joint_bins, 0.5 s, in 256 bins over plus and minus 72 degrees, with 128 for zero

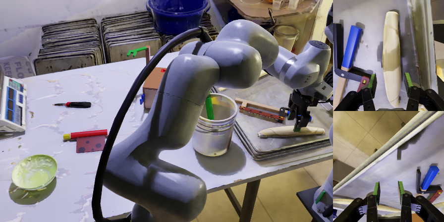R joints 6 13 -39 -137 53 139 55, 445 -531 98, 26 28 -92, -76 65 -2, 40. L joints -45 47 -24 -84 23 126 29, 321 -337 77, 1 -1 -100, -97 24 -1, 60. Camera -482 407 966, 74 -22 -64, -29 -96 -1

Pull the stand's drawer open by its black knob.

125 129 127 132 125 124 128 118 135 118 129 126 124 124 123 133
